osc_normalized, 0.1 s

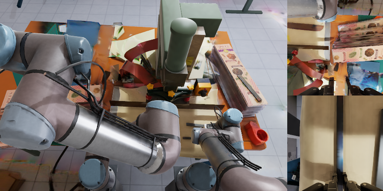R 242 -394 15, 0 0 -100, 100 -1 0, 13. L 258 293 561, 47 2 -88, -2 100 1, 22. Camera -124 19 1043, 54 0 -84, 2 -100 1

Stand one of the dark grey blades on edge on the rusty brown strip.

[0.000, 0.000, 0.006, 0.000, 0.000, 0.000, 1.00, 0.000, 0.000, 0.000, 0.000, 0.000, 0.000, 0.50]
